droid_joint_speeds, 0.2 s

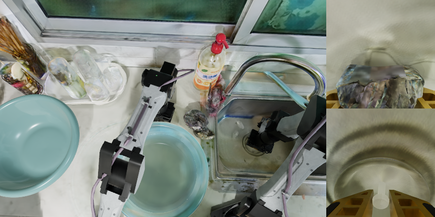R joints -48 140 56 -7 0 -3, 205 -456 -188, -1 1 -100, -71 -71 -1, 15. L joints -37 153 142 -81 0 -1, 398 -70 12, -3 2 -100, -59 -81 0, 46. Camera 140 0 754, 35 -12 -93, -29 -96 1

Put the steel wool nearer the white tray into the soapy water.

[0.00, 0.00, 0.00, 0.00, 0.00, 0.00, 1.00, 0.00, 0.06, 0.13, -0.07, 0.00, 0.03, 1.00]
